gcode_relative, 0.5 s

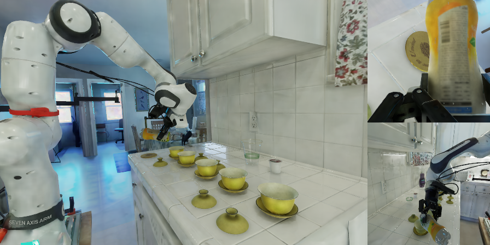R 489 296 132, -17 73 -66, 64 59 49, 63. Camera 149 -623 280, 47 88 -9, 88 -47 -5

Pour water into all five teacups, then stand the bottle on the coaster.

G91 G1 X2.3 Y-1.8 Z3.0 A-14.4 B-14.8 C1.9 S23.4
